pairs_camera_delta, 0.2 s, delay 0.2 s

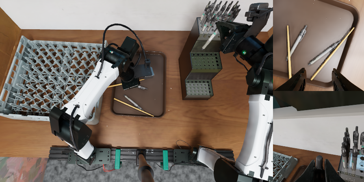R 263 -204 524, -42 -75 50, 90 -26 36, 10. L -6 -34 748, 31 31 90, 22 90 -38, 30. Camera 906, -1 -34 -94

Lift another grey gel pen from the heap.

R: position x=+44 y=-58 z=+11 rotation rx=+7.0 ry=+13.4 rz=-1.1 grip=-10 | L: position x=-30 y=+8 z=+60 rotation rx=+1.8 ry=+11.3 rz=+25.3 grip=+1
